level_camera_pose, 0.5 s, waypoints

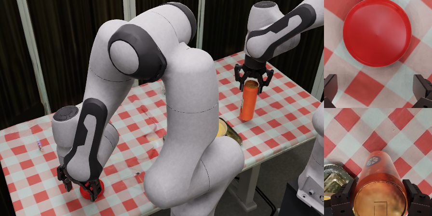R 324 888 1211, 0 100 0, 95 0 -30, 51. L -253 1022 837, 0 100 0, 90 0 -44, 85. Camera 1059, 0 63 78, 100 0 0
R581722553500600500595500470051 L437755459500600500590500456085

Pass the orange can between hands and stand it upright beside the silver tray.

R581726552501600500595499470011 L437759459500600500589500455085
